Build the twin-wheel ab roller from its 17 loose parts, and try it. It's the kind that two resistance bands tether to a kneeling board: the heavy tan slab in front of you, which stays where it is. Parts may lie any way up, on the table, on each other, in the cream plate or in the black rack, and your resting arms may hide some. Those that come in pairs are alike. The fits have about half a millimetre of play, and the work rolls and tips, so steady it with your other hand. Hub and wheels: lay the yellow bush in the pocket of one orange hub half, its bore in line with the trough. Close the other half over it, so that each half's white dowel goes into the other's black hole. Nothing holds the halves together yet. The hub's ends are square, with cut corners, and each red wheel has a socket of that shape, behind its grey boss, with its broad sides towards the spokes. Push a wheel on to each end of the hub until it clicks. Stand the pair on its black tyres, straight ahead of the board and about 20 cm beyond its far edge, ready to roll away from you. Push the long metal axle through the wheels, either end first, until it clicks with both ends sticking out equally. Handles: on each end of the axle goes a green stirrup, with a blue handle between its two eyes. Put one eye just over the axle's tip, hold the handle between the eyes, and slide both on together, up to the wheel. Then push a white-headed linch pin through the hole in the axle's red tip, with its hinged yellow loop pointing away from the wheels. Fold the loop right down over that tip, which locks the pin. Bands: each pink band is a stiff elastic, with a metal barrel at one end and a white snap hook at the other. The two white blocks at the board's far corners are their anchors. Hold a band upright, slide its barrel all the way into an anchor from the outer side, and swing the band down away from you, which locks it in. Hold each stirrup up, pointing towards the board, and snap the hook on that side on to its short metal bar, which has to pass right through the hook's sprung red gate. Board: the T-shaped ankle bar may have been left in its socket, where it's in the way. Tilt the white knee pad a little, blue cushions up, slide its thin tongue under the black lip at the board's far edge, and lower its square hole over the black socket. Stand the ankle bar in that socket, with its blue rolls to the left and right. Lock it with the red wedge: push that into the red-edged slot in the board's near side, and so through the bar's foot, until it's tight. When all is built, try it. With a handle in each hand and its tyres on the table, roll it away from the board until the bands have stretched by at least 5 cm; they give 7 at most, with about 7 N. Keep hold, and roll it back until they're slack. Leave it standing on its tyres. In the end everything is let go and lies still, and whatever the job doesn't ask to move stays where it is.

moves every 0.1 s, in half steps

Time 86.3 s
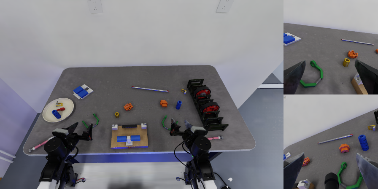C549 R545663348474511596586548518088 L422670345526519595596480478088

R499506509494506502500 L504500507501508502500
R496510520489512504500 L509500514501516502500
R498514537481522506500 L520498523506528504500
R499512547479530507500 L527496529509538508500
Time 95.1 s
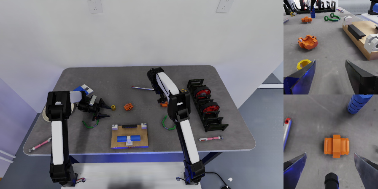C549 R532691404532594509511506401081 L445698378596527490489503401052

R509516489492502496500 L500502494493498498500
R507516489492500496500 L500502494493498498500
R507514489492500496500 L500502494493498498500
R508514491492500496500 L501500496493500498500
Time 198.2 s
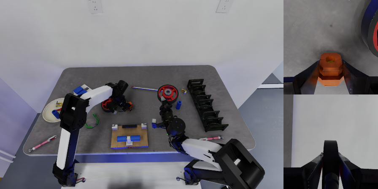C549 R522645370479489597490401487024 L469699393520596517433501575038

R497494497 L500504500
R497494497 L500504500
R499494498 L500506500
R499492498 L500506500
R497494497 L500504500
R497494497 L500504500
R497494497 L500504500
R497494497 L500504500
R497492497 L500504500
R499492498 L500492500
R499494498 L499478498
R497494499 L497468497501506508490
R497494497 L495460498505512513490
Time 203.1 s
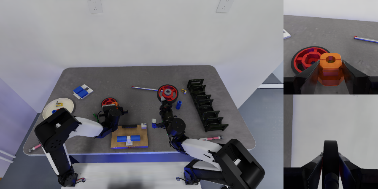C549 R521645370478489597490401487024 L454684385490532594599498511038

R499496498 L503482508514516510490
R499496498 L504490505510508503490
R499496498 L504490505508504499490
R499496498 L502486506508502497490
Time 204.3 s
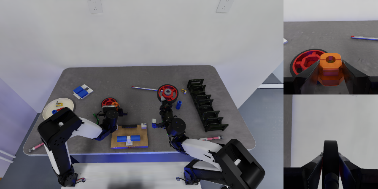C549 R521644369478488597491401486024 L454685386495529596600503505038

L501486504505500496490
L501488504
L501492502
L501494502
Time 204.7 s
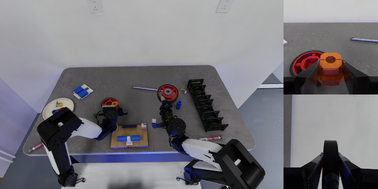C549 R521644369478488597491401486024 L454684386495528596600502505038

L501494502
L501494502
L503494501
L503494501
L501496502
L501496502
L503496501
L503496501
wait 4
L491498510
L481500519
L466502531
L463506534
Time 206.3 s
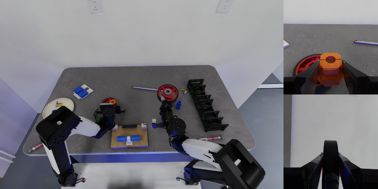C549 R521644369478488597491401486024 L449684390495527596600501506038

L474506524
L482506521
L484504520498502501490
L479506520
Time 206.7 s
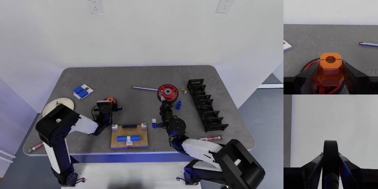C549 R521644369478488597491401486024 L445684394495527596600500506038

L484506516
L489508510
L491506510
L491508510
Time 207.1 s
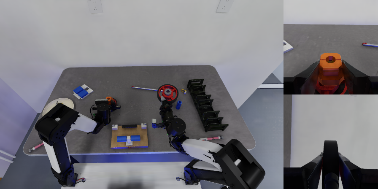C549 R521644369478488597491401486024 L442684397495528596600501505038

L491506510
L491506510
L491504510
L494504506
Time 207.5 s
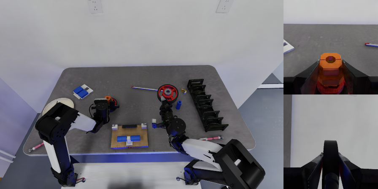C549 R521644369478488597491401486024 L440685398495528596600501505038

hold
hold
hold
hold
hold
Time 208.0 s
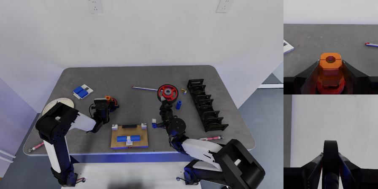C549 R521644369478488597491401486024 L440685398495528596600501505038

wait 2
L500504500
L500506500
L502508499
L502508499
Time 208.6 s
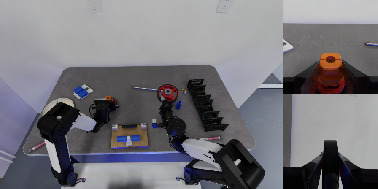C549 R521644369478488597491401486024 L440686399495528596600501505038

L499506498
L499506498
L499508498
L499508498
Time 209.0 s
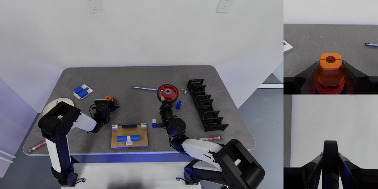C549 R521644369478488597491401486024 L441686399495527596600500505038

L499510496
L499512496
L499518496
L499522496
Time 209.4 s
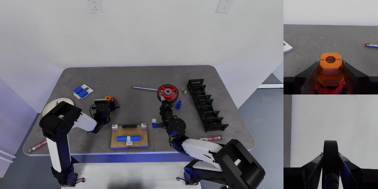C549 R521644369478488597491401486024 L441686399495526596600500505038

L499526496
L498532494492500503490
L497536492491500503490
L497540492489500504490
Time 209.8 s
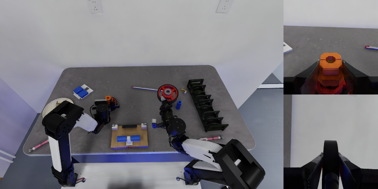C549 R521644369478488597491401486024 L441686400495523597600498506038

L497540491489500504490
L496538489487500506490
L496538489487500506490
L496538489486500507490
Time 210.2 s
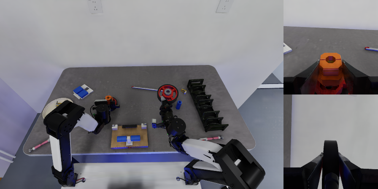C549 R521644369478488597491401486024 L441686400495522598600497506038

L498538488486500507490
L498538488486500507490
L498538488486502507490
L498538488485502505490
L498538488486500507490
L496538489486500507490
L496536489486500507490
L498538488486502507490
L498538488486502507490
L498538488486502507490
L496538489486500507490
L496530489486500507490
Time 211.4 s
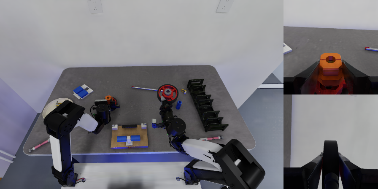C549 R521644369478488597491401486024 L441686401495522597600497506038

L496524489486500507490
L496514489486502507490
L497506486487502505490
L496496489489500504490
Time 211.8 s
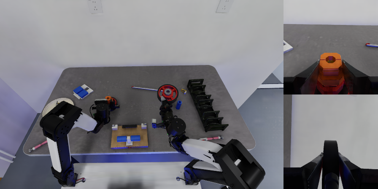C549 R521644369478488597491401486024 L441687399495527596600500505038

L497484492494500502490
L499482496
L501484497
L501492497
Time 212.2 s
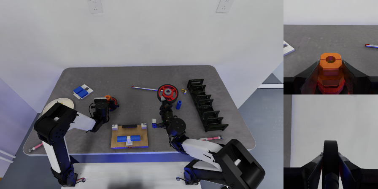C549 R521644369478488597491401486024 L440684399495528596600501505038

L499496498
hold
hold
hold
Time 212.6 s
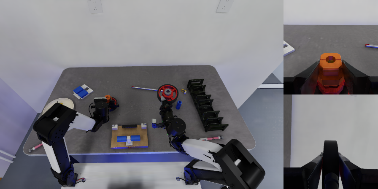C549 R521644369478488597491401486024 L440683399495528596600501505038

hold
hold
hold
hold
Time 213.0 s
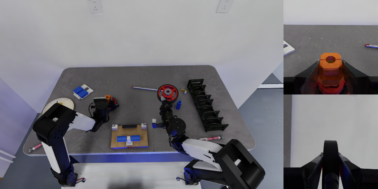C549 R521644369478488597491401486024 L440683399495529596600501505038

L516500486
L531500474
L538502464
L536504462
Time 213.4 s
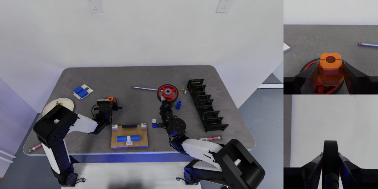C549 R521644369478488597491401486024 L447683394496528596600501504038

L525504468
L521504476
L512504481
L509504484
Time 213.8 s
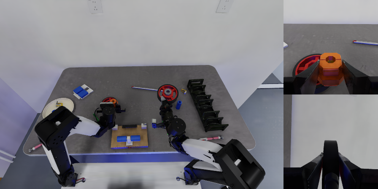C549 R521644369478488597491401486024 L451683390496528596600501504038

L507504485
L508504487
L508504487
L506502487
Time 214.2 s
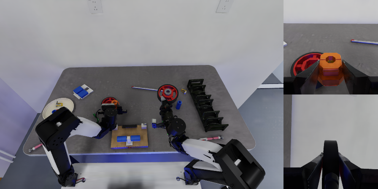C549 R521644369478488597491401486024 L454683388496528596600501504038

L506502487
L503504490
L500506494
L497504497
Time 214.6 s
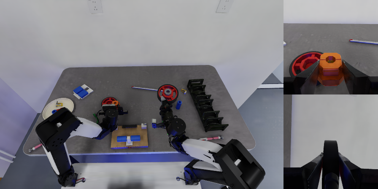C549 R521644369478488597491401486024 L455683386496528596600500504038

L495504498
L495504498
L497504497
L497504497
L495504498
L497504497
L497504497
L497504497
L497504497
L497504497
L495504498
L497502499
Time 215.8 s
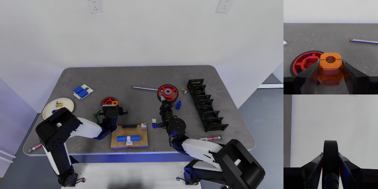C549 R521644369478488597491401486024 L454683386495528596600501505038

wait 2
L490502508
L482504515
L473504526
L471506531
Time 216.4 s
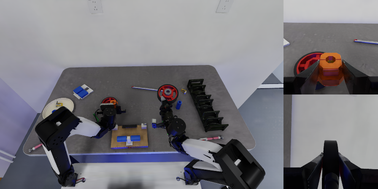C549 R521644369478488597491401486024 L450684389494529596600501506038

L470504536
L474502534
L485500524
L488500519500506500490
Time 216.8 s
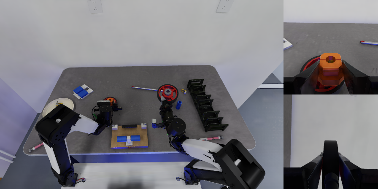C549 R521644369478488597491401486024 L445685394493529595600501507038

L488500519
L486500520
L491500518
L496500512
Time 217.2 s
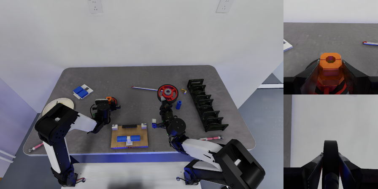C549 R521644369478488597491401486024 L442685397495530595600500505038

L495498510
L494498513
L491500516
L492500513
